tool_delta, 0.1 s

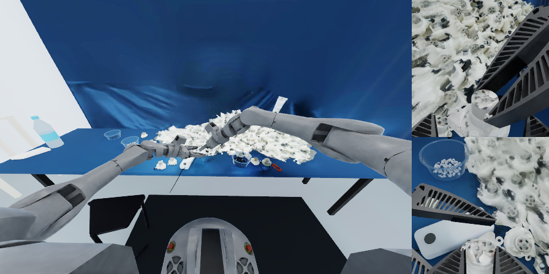R -22 460 626, -51 74 44, 65 0 76, 30. L -38 489 632, 75 42 51, 56 0 -83, 94. Base. Camera 589, 0 51 86, 100 0 0

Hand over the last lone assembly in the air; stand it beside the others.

R500500500500500500470 L500500504500500500501 B500500500
